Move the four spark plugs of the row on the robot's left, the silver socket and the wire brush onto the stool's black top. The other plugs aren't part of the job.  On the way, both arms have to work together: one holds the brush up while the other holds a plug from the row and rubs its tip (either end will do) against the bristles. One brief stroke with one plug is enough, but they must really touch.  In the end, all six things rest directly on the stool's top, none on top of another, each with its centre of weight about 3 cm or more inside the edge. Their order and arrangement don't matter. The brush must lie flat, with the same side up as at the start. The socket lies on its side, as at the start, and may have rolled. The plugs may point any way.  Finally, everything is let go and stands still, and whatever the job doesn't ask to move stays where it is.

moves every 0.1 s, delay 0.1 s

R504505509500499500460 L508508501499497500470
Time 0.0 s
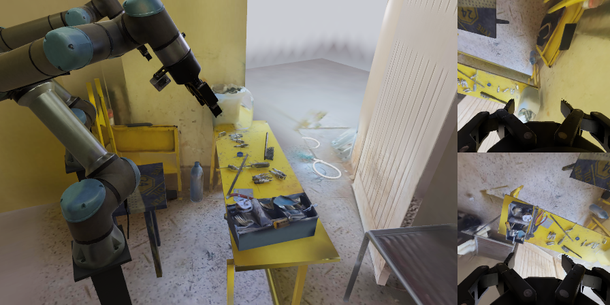C531 R492574440545587522453502588087 L408575600544587522453501589088

R508511518499498501460 L515516501498495501470
R516522536498495501460 L531532502495487502472
R521529547497493502466 L540541502494482503488
R525535558496491502482 L550551503491473503500
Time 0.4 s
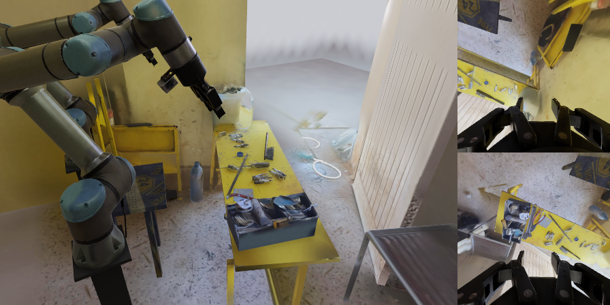C531 R496580451543587523448503585046 L417584601539589523442505581058

R527536560495490503490 L551553502490470504500
R527537562495488503500 L551554502488466504500
R528536562495487504500 L549551502488466505500
R527535562494486504500 L548548503488465504500
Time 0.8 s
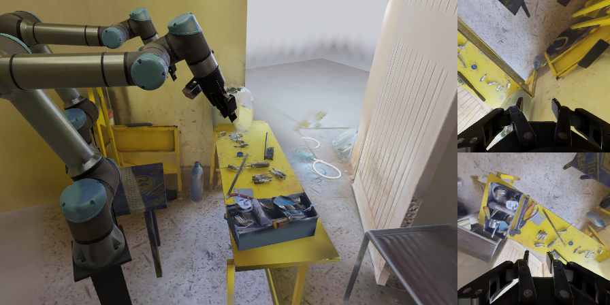C531 R506593473536591523436506577036 L435603602525594523414510550058

R528535561494486504500 L547548502487465504500
R527536562493485503500 L547548502487465504500
R528536561494485503500 L548549502487465505500
R528536562493485504500 L550551503488465505500
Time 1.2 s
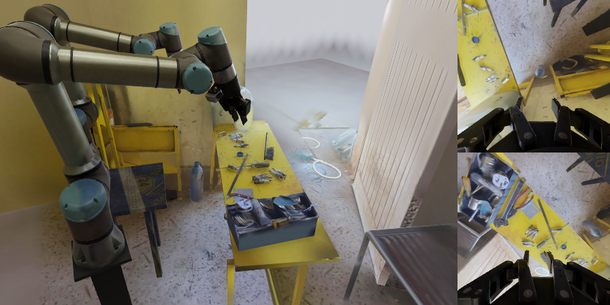C531 R515607496528594521423509563036 L452621603511598515401510507058

R528535561493485504500 L551553503488466505500
R527536562493484504500 L551555503489469504500
R527536561494484504500 L552555502490472503500
R528536561494485504500 L551556502494481502500
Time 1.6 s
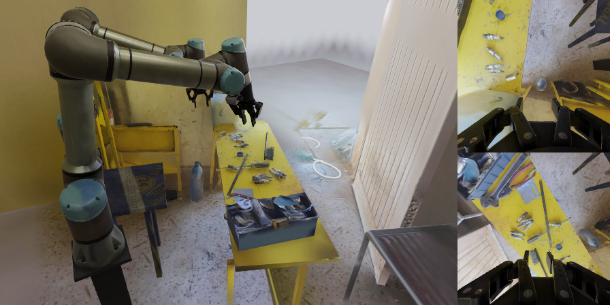C531 R525620518519597518412509546036 L471641604501600503406503467058

R528536562494486504500 L551556503496488502500
R527537562494486503500 L546555503498495501500
R527537562494487503500 L544554502
R527538560494488503500 L532542502
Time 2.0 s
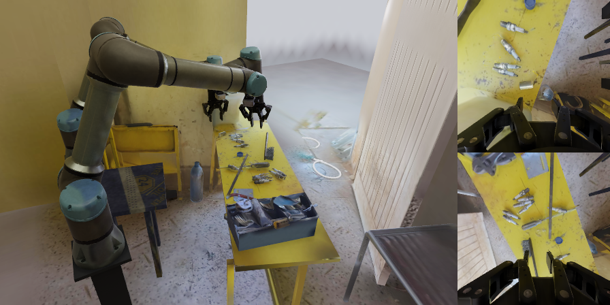C531 R535633541512598513405508529036 L488661606500600500410500456058

R527540560495489503500 L524531501
R526543557496490502500 L511514499
R525546556497492502500 L505506499
R523548550498495501500
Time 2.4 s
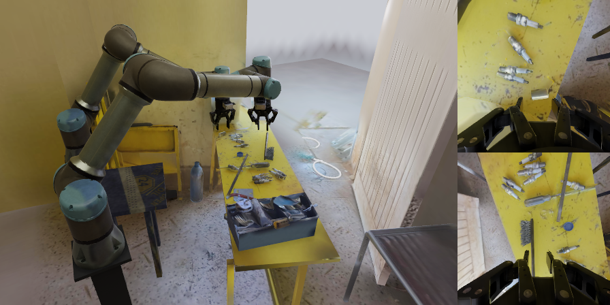C531 R544648562508599509402506516036 L493668606500600500410500456058

R521549545
R514541531
R510531522
R504516509
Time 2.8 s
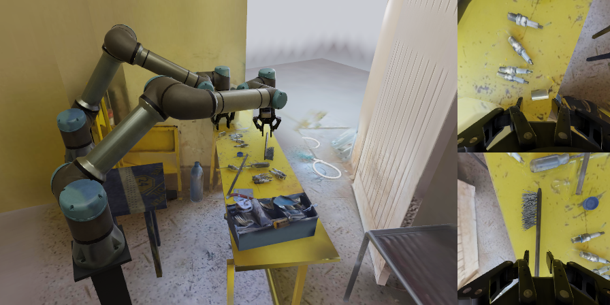C531 R550663575507599508401506514036 L493668606500600500410500456058

R503506505
hold
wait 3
R498507496498501501500 L499505495500496500500
R497514493497501502500 L498510490500492500500
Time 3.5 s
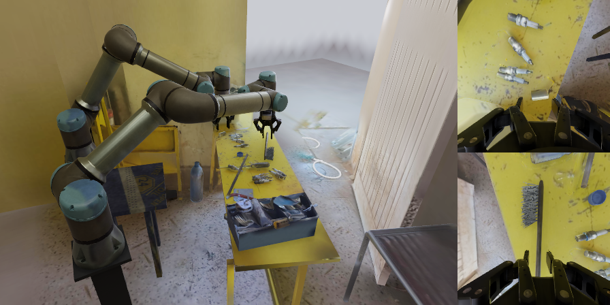C531 R550665576507599508401506515036 L493669606500600500410500456058

R497522494498501502500 L498514491500492500500
R498526496499501502500 L498514496500494500500
R500523498 L499515500
R500519499 L499515500
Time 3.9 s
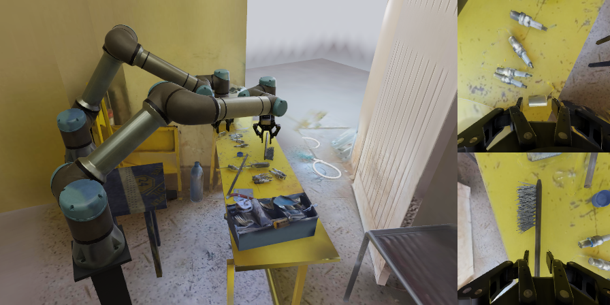C531 R549673574505600505401504516036 L493673603500600500415500448058

R500510500 L500510500
R500505500 L499506500
L499503500
L499503500
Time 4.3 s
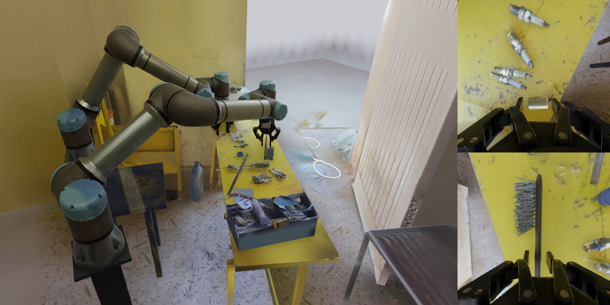C531 R549675574504600505401504516036 L493675603500600500415500448058

L499502500
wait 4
R500500499500500500464 L500501500500500500460
R500500499500500500464 L500500500500500500460
R500500500500500500465 L500500500501500500460
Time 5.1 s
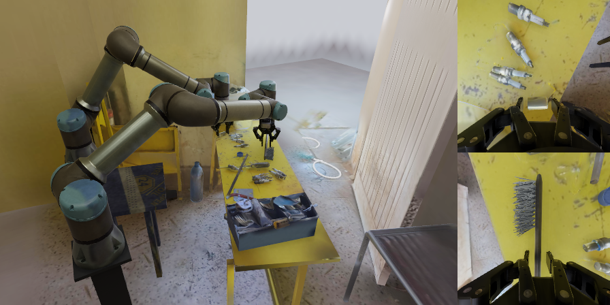C531 R549676574504600505401503516018 L493676603500600500415500448041

R500499500500500500481 L500500500500500500460
R500492499500500500487 L500500500500500500466
R499486498500500500487 L500499500500500500466
R498470496500500500487 L499488501500500500466
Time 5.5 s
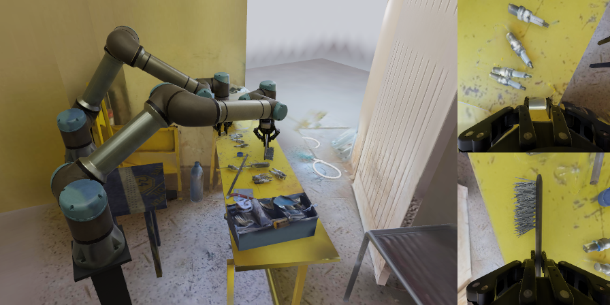C531 R549675574504600505401503516013 L493676603500600500415500448034

R497458496 L499476501
R495452492501494499490 L491463492
R493453489502488498490 L483459484
R489458481502480498490 L465470467500504500490
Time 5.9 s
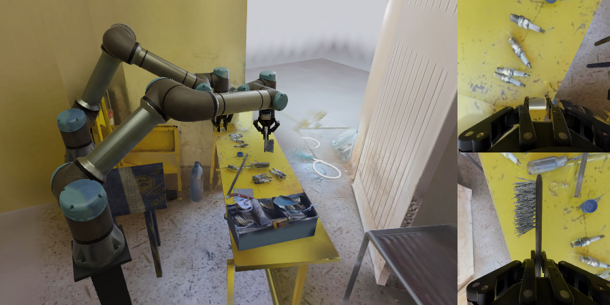C531 R547660571504600506401503510013 L490665601500600500415500448034

R486464477503475498490 L454483456500509500490
R483473473503471498490 L444495447500520500490
R482479472503470497490 L443496446500528500490
R482487471503470497490 L443499446500536500490
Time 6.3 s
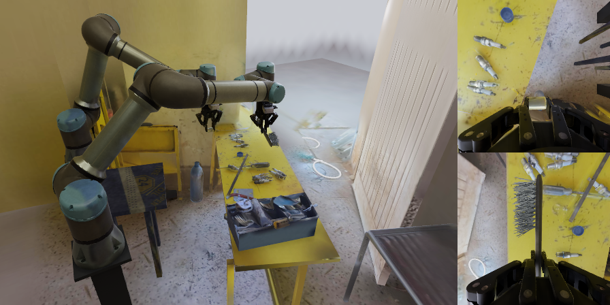C531 R542650562503599511403506476013 L472662583499600500406499467034

R483490471503470497490 L445499448500538499490
R483494472504470498490 L448499451500539499490
R483495473504470498490 L450499453500539499490
R483496473504470498490 L452499454500540500490
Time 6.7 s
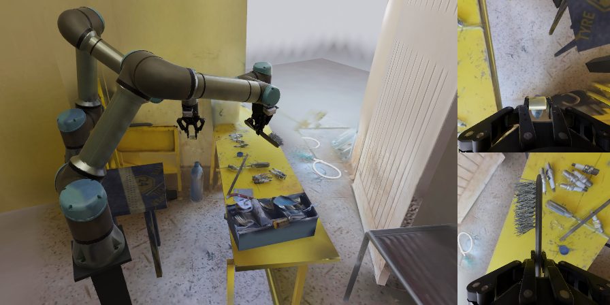C531 R535648552501599516419510442013 L452662565500600500401500515034

R484495473503470497490 L452499455500540500490
R484495474503470497490 L452499454500540500490
R484496474503470497490 L452499454500539499490
R484496474504469497490 L450500452500540499490
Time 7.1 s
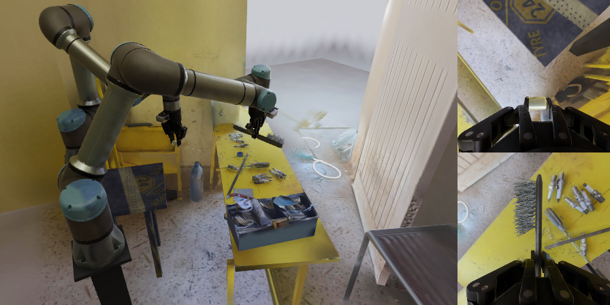C531 R530647542497598519446515417013 L435662548499600500421500561034

R484496473504469497490 L448499450500540500490
R483496473503469497490 L444500448500538500490
R483496473503470498490 L442500446500535500490
R482496471503470498490 L441500446500526500490
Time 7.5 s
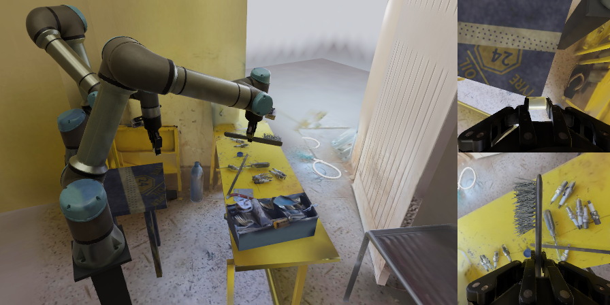C531 R524647532492597521483520403013 L415662529500600500458500591034

R482496470504470498490 L442500445500519500490
R479497468503470497490 L448509452500508500490
R479497466503470497490 L454518457500504500490
R478496465503472497490 L471530473
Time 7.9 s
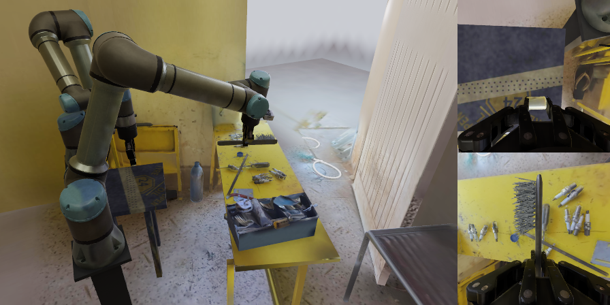C531 R517646521486597521520524405013 L396665510500600500473500596034

R479496465503474498490 L483535484
R482496473502482499490 L495532496
R487497479501488499490 L498523498
R493498489500495499490 L501510499
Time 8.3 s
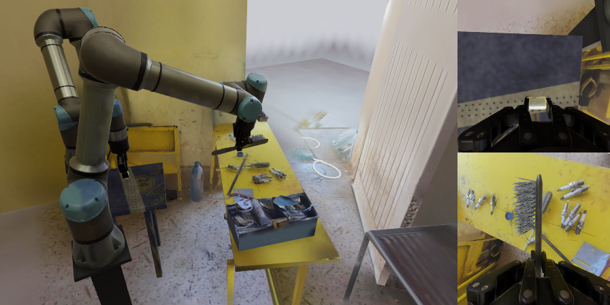C531 R511645511482596520544526414013 L392676506500600500474500596034

R497499495 L500504500
hold
hold
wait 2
L500499500500499500514
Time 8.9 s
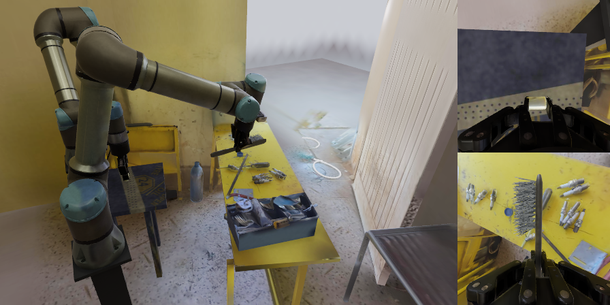C531 R510645509483596520546526415013 L392677506500600500474500596034

L500499500500500500511
L501488500500500500511
L501478500500500500506
L510465503
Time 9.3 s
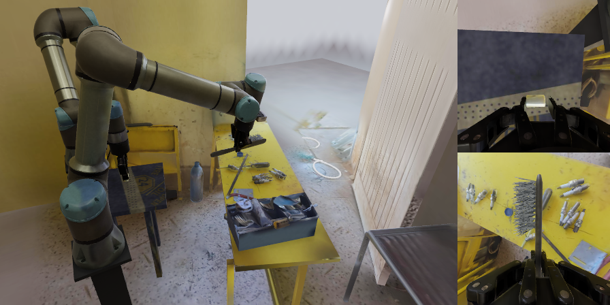C531 R510645509483597520546526415013 L392673506500600501473499596045

L519462509
L540469518
L553480525499501499500
L565493531500502500500
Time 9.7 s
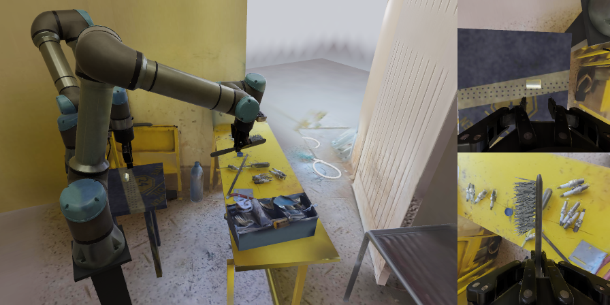C531 R510645509483597520546526415013 L403663512500600500473499596045

L568496532
L570499533500502500500
L569499534499503500500
L569499534499503500500
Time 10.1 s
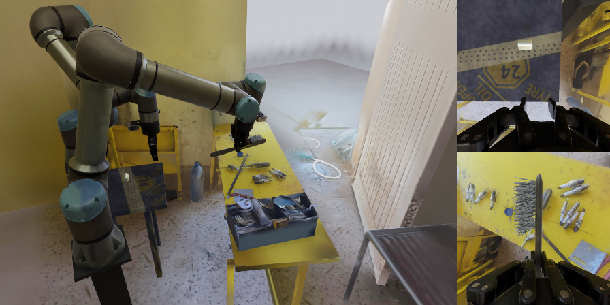C531 R510645509483597520546526415013 L428661524500600500476500597045

L569499533500503500500
L569499533500503500500
L569499534500503500500
L570499535500503500500
